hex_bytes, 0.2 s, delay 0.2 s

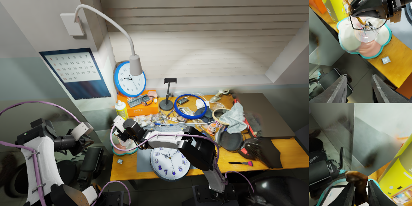R -210 680 392, -74 42 53, 54 -12 84, 14. L -309 596 272, 43 79 45, 73 -1 -69, 27. Camera 822, 0 76 65, 100 0 0

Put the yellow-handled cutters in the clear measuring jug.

7FC7FD8018027F97F796B800800800800800800AF3
